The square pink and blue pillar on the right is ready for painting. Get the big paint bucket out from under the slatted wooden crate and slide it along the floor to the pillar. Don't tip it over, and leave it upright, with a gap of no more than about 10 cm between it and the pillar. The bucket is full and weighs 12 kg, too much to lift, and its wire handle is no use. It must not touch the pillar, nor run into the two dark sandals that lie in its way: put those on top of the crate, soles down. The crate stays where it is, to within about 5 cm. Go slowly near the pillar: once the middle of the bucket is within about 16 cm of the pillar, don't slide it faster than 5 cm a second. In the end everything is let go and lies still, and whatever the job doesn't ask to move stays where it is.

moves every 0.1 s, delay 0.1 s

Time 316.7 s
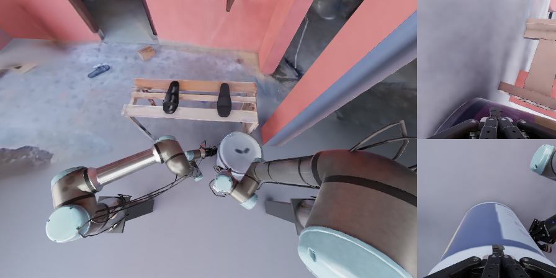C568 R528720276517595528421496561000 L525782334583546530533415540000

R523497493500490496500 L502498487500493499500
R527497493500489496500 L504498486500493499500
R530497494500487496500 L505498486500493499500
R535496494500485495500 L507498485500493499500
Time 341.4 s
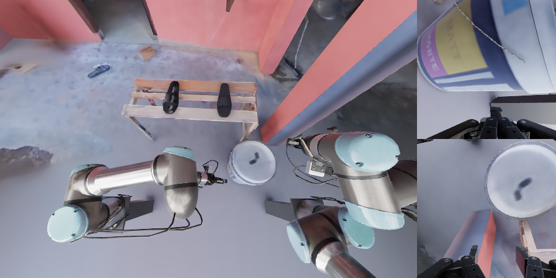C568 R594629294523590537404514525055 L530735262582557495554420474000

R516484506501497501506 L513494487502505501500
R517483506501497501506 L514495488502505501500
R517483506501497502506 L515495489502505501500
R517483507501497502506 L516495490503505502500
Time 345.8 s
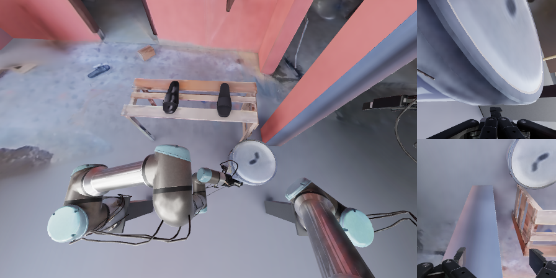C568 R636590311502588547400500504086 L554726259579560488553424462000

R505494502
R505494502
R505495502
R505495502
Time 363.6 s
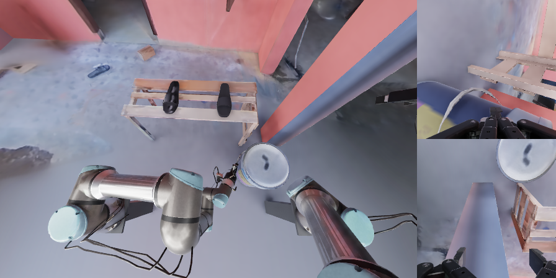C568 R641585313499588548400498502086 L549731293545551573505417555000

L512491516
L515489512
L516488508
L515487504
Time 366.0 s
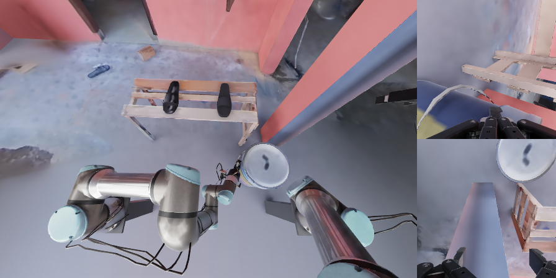C568 R641585313499588548400498502086 L554726297543552573507417555000

L519483511500506497500
L518485514500507497500
L522483518500509497500
L526481520499511496500
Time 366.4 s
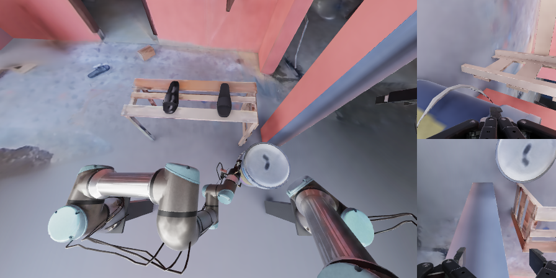C568 R641585313499588548400498502086 L555725299544553572509417555000

L523483519499511496500
L517488517499510497500
L519488519499511497500
L519488517500510497500
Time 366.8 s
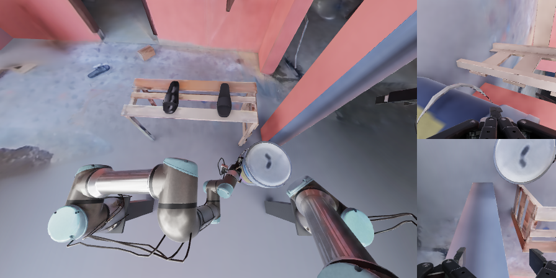C568 R641585313499588548400498502086 L558724303549553569511417555000

L515491516500509497500
L514493516500509498500
L517491518500511497500
L518491516500510497500
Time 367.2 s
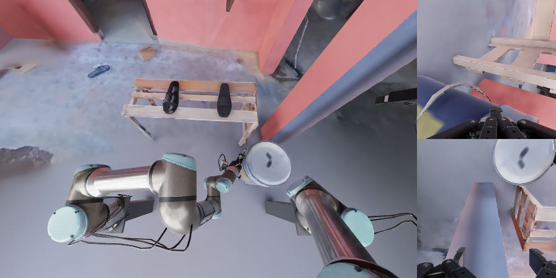C568 R641585313499588548400498502086 L559723307553553566514417554000

L518491517500511497500
L522490519500513497500
L522489517500513497500
L525488519499514496500
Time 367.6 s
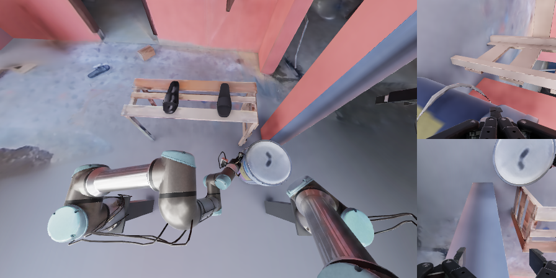C568 R641585313499588548400498502086 L560723310555553565517417554000

L523489516499513496500
L523489517499513497500
L522489515500512497500
L523490516500512497500
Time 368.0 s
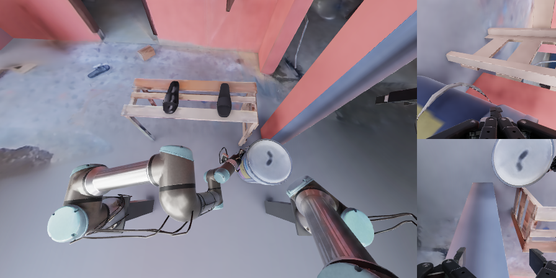C568 R641585313499588548400498502086 L562723314560553560520418553000

L522490514500512497500
L522490514500512497500
L521490512500511497500
L518492511500510498500
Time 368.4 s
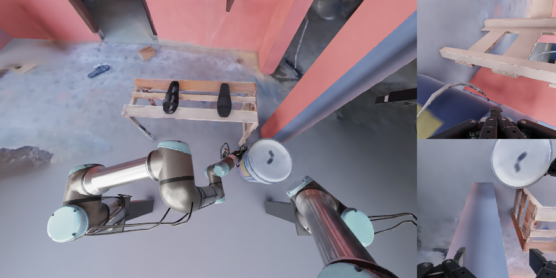C568 R641585313499588548400498502086 L566722319565553554524417551000

L517493511500509498500
L516494510500509498500
L516495510500508498500
L519494511500510498500
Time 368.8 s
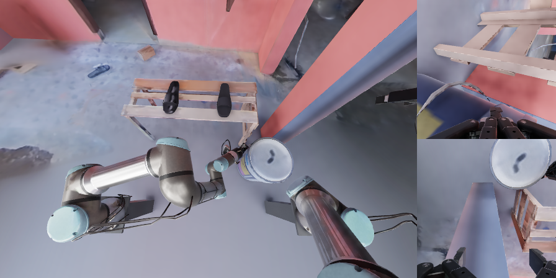C568 R641585313499588548400498502086 L568722322568553551527417550000

L521493511500510498500
L525492512500512497500
L525491510499512497500
L528490512499513497500
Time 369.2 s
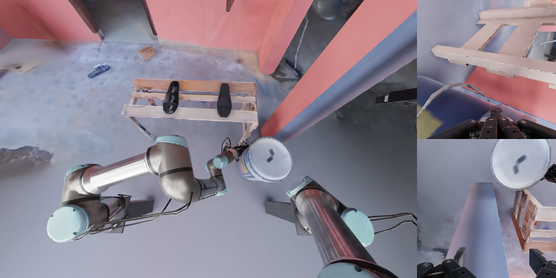C568 R641585313499588548400498502086 L569722326570553548529418548000

L526490509499512497500
L522493509500511498500
L519495508500510499500
L518495507500509499500
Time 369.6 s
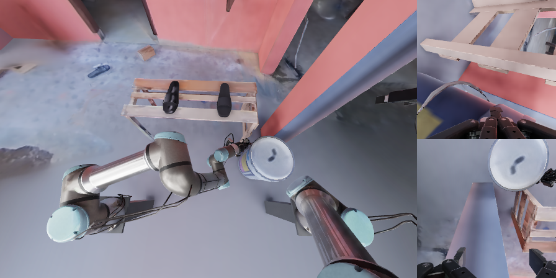C568 R641585313499588548400498502086 L574721329575552541532417546000

L518496507500509499500
L518496506500509499500
L518496506500509499500
L517496505500508499500
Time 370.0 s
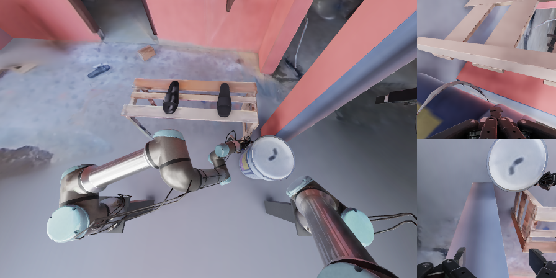C568 R641585313499588548400498502086 L577721332577552537535417544000

L516496504500508499500
L512499504500507499500
L508501505500506499500
L506501503500504498500
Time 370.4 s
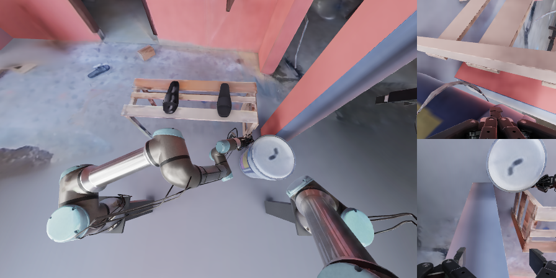C568 R641585313499588548400498502086 L580721335578553533538417542000

L503502502500503498500
L501503501
L501502499
L500502499
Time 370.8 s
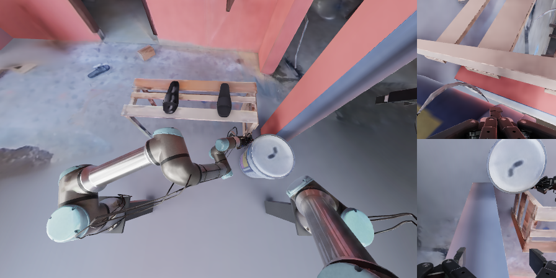C568 R641585313499588548400498502086 L579723337579552532538417542000

L500501500
L500501500
L501501500
L501500500
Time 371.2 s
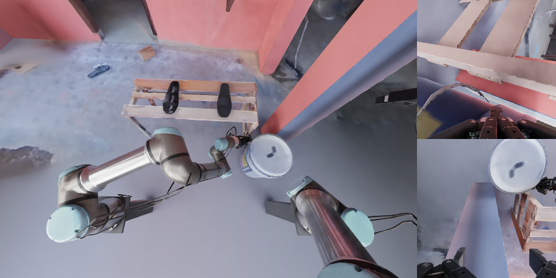C568 R641585313499588548400498502086 L578724338579552532538417542000

L503500500
L503499500
L503498499
L502497499
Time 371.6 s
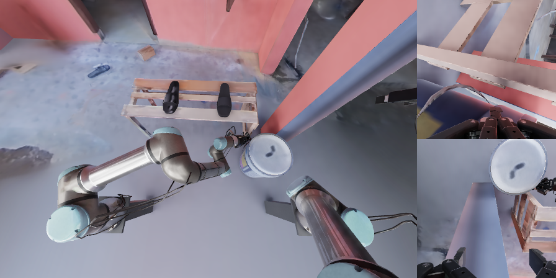C568 R641585313499588548400498502086 L577725339579552532538417542000

L502497498
L502497499
L501497499
L501499500
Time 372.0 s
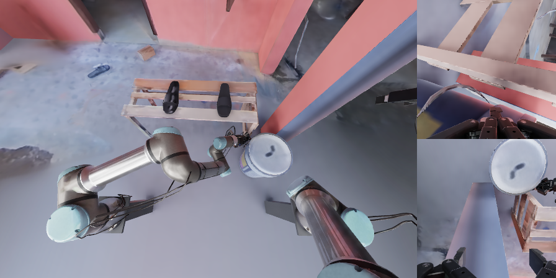C568 R641585313499588548400498502086 L577725340579552531538417541000

L501499501
L501500502
L500501502
L499502502
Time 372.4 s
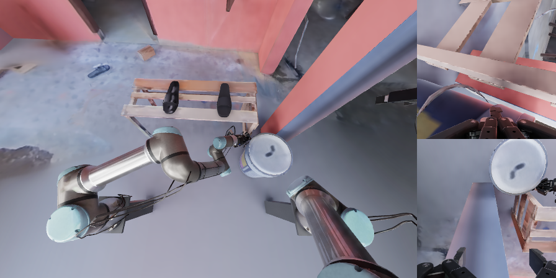C568 R641585313499588548400498502086 L577725340580551531537417541000

L498502503
L498503503
L498504504
L499504504
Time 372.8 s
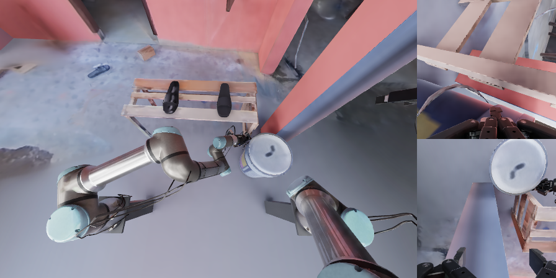C568 R641585313499588548400498502086 L577725340580551531537417541000

L499503503
L500503502
L500503502
L501503502
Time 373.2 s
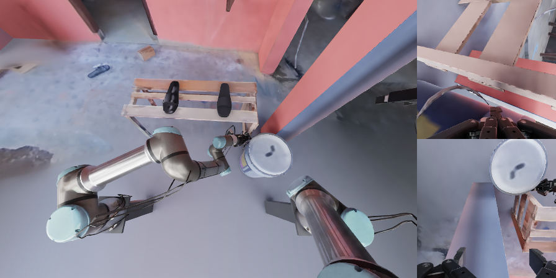C568 R641585313499588548400498502086 L577726341580551531537417541000

L500500500
hold
hold
hold
hold
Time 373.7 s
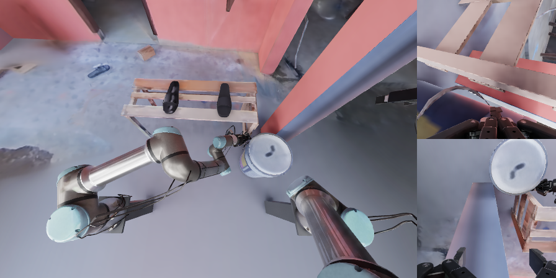C568 R641585313499588548400498502086 L577726341580551531537417541000

hold
hold
hold
hold
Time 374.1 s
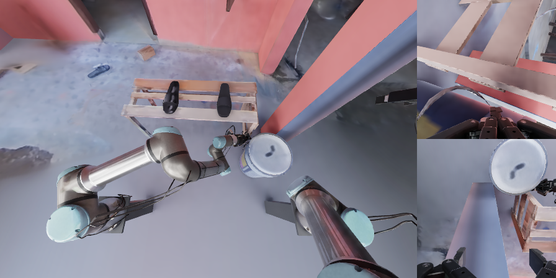C568 R641585313499588548400498502086 L577726341580551531537417541000

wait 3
L495499498
L490497496
L485495494
L481494492
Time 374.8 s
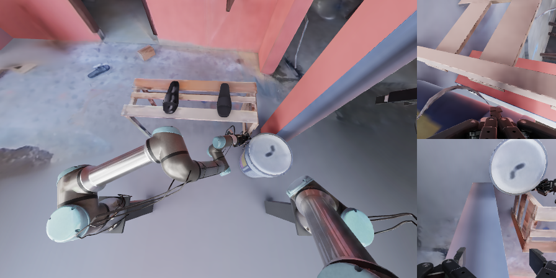C568 R641585313499588548400498502086 L576725340580551531537417541000

L484494494
L483494493
L483494493
L481493492
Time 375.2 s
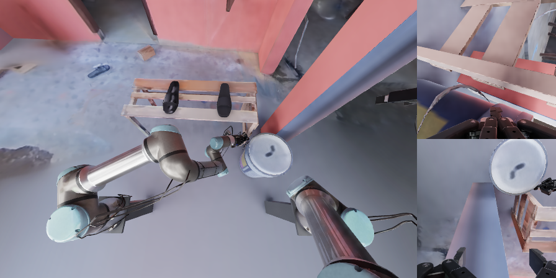C568 R641585313499588548400498502086 L572724339580551531537417541000

L480492491
L479492490
L479492490
L478492490
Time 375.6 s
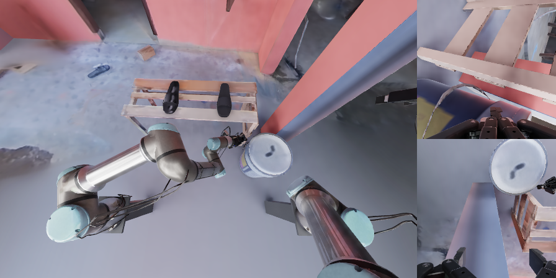C568 R641585313499588548400498502086 L567722336580551531537417541000

L480493491
L480493491
L481493491
L480492490
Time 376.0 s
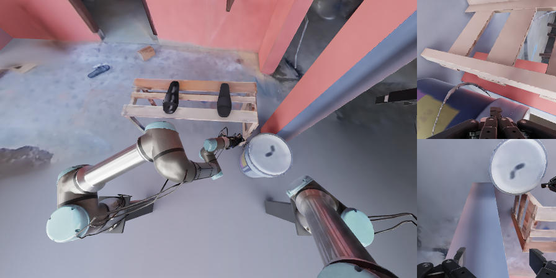C568 R641585313499588548400498502086 L562720334580551531537417541000

L480492490
L479492490
L479492490
L479492490
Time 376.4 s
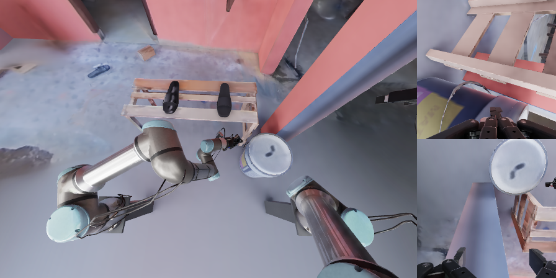C568 R641585313499588548400498502086 L557718331580551531537417541000

L481493491
L481493490499499501514
L481493490499499501513
L480493490499499502513
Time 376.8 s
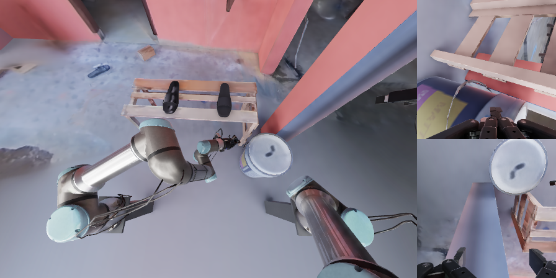C568 R641585313499588548400498502086 L552716329580551531537417541000

L479492490499499502513
L479492490
L478492490499499502500
L478492490
